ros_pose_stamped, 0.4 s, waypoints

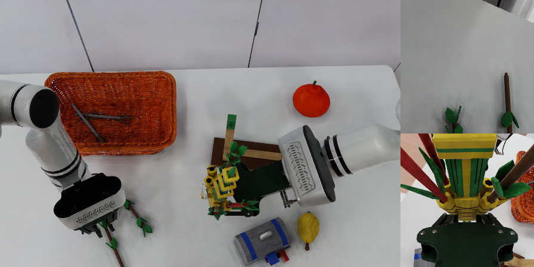R 327 -36 169, -7 80 -60, 95 23 20, 24. L 317 176 44, -23 -12 -97, -46 89 -1, 18. Camera 110 -6 764, 50 -1 -87, -2 -100 0
right_pose: {position: {x: 0.3265, y: -0.0359, z: 0.1687}, orientation: {x: -0.519, y: -0.727, z: -0.343, w: 0.290}}
right_gripper: {position: 0.0239}
left_pose: {position: {x: 0.3175, y: 0.1758, z: 0.0435}, orientation: {x: 0.235, y: -0.963, z: 0.034, w: 0.126}}
left_gripper: {position: 0.0181}

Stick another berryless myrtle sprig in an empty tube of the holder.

right_pose: {position: {x: 0.3267, y: -0.0359, z: 0.1688}, orientation: {x: -0.520, y: -0.726, z: -0.343, w: 0.291}}
right_gripper: {position: 0.0000}
left_pose: {position: {x: 0.3158, y: 0.1757, z: 0.0158}, orientation: {x: 0.240, y: -0.962, z: 0.035, w: 0.124}}
left_gripper: {position: 0.0190}
